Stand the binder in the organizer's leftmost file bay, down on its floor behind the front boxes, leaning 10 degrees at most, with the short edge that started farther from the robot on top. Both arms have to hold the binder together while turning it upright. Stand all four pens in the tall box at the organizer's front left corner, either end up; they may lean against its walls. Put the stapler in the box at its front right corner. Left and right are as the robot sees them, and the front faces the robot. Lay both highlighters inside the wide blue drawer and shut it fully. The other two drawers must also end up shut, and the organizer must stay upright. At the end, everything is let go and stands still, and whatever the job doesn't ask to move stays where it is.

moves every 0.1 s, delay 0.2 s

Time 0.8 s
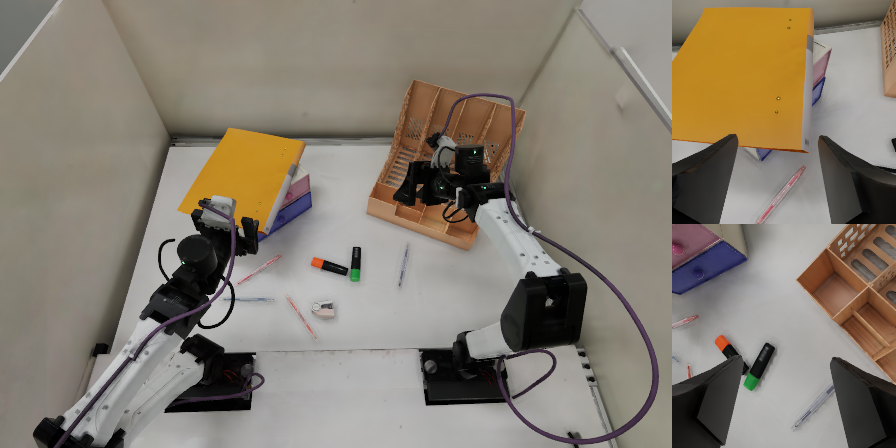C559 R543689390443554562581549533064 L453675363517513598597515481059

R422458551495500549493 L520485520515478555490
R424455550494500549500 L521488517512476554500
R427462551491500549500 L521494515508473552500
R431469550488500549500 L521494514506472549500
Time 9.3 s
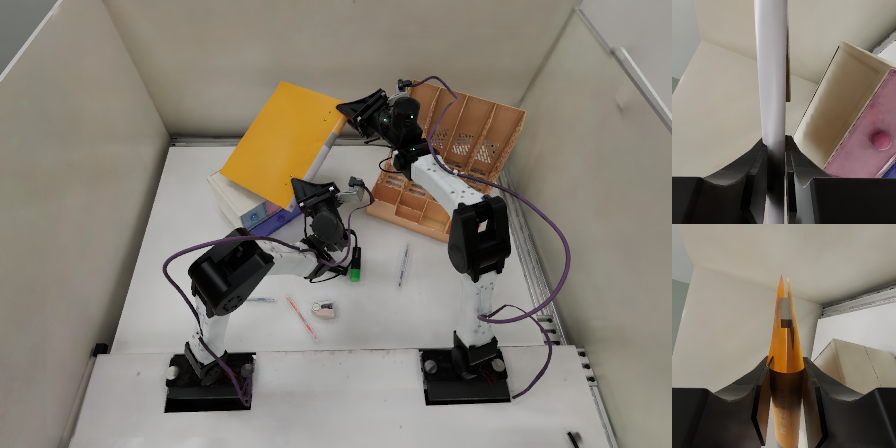C559 R515654432447504585539590520020 L485676393472485595536590525013

R579416454520538466490 L567449508524538470490
R568423452519539465490 L564455507522539468490
R559427451517541463490 L562462506520539466490
R544434454515541462490 L558469507517539465490
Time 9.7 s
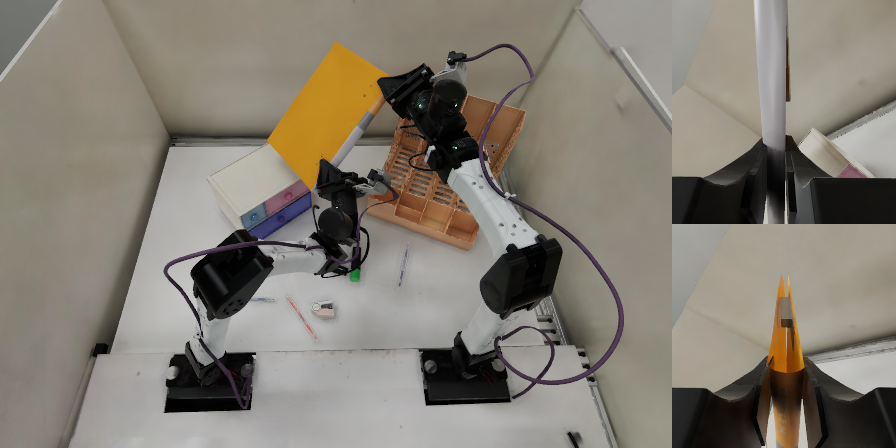C559 R538623415482493598571569518020 L505661395502467595569569522013

R534436457513541462490 L555471507514539464490
R523444464510539464490 L551475508511538465490
R515449470508537467490 L547478510509537467490
R506460481505534469490 L541483512506534469490
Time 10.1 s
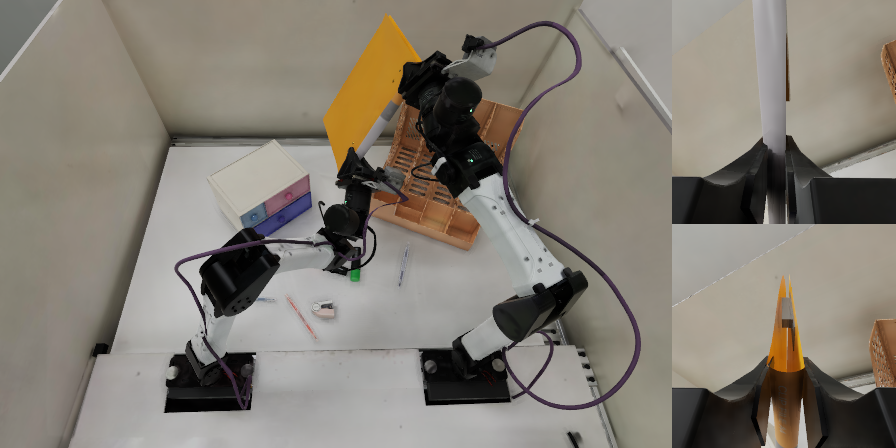C559 R542607403507483598590543501020 L519656396519455588590544504013

R497471493502531472490 L534491516503531472490
R493481503500527475490 L528496517500527475490
R491485507499524478490 L524498517499525478490
R491489508499519483490 L520498515499520482490
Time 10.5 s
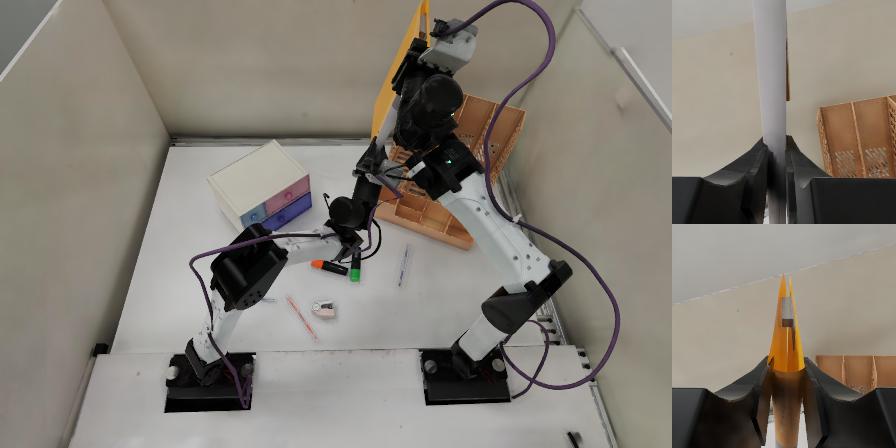C559 R540597399529475592595518475020 L530651399529445579596519478013

R492490509499516486490 L517497513499517486490
R494493508499511491490 L513499511499512490490
R496494506500508494490 L509499508499508493490
R497496503501504497490 L506501506500505496490
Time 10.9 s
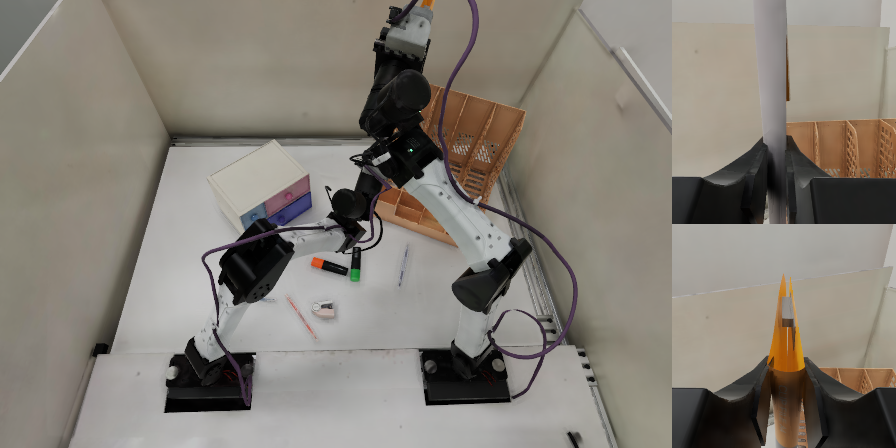C559 R536596403540472587591503459020 L534650403533442575592504462013

R498497501 L503501505500503497490
R497497501 L501502505
R496498501 L500502505
R495498502 L500503506
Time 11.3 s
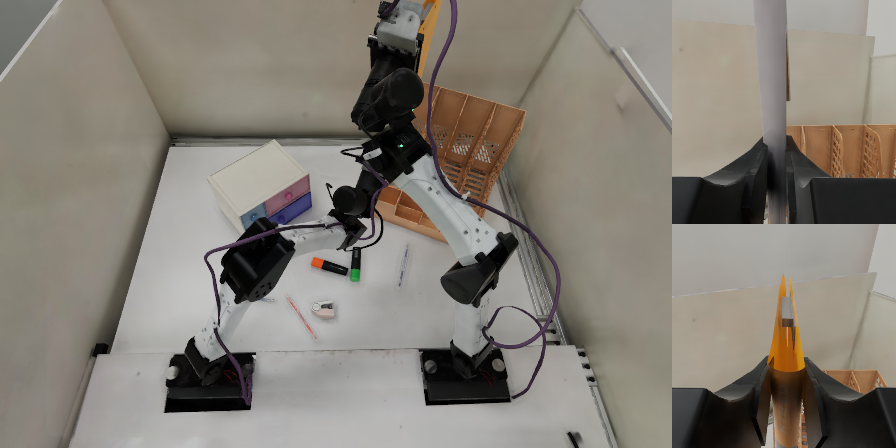C559 R537595403543471586590501455020 L536649403535442573591501458013

R494498502 L499503506
R494499503 L498504505
R495499502 L497504504
R496498500 L498502503
